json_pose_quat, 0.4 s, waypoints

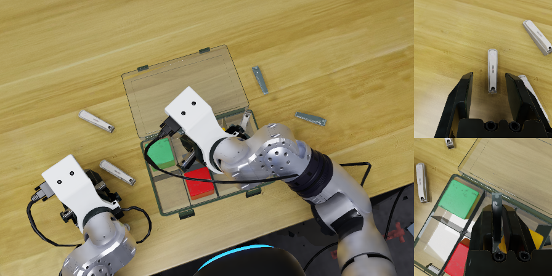R 337 -2 69, 57 32 -75, 50 -87 1, 10. L 318 188 48, 73 26 -64, 33 -94 -1, 36. Camera 85 38 918, 27 -8 -96, -27 -96 0
{"right": {"position": [0.337, -0.002, 0.069], "rotation": [0.088, -0.904, -0.244, -0.339], "gripper": 0.010}, "left": {"position": [0.318, 0.188, 0.048], "rotation": [0.077, -0.892, -0.151, -0.420], "gripper": 0.036}}

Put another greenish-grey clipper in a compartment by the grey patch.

{"right": {"position": [0.333, 0.002, 0.069], "rotation": [0.093, -0.903, -0.251, -0.337], "gripper": 0.000}, "left": {"position": [0.318, 0.180, 0.048], "rotation": [0.068, -0.893, -0.140, -0.422]}}
